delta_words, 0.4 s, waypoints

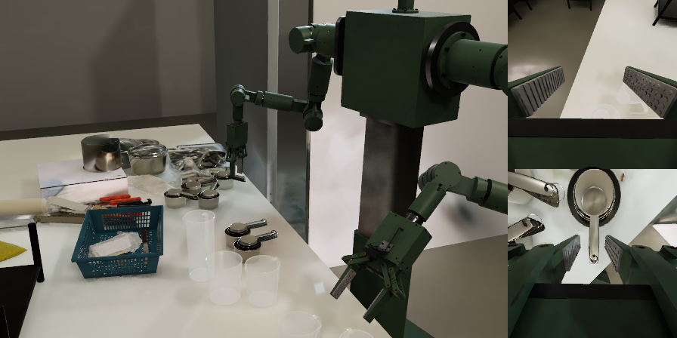R -74 779 2097, -4 100 3, 56 0 83, 41. L 188 623 899, -62 68 -40, -54 1 84, 85. Base. Camera 862, 0 34 94, 100 0 0

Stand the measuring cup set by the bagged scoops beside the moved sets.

R right 1 down 37 tipaway 0 open 1 L right 0 tipaway 0 B500500500
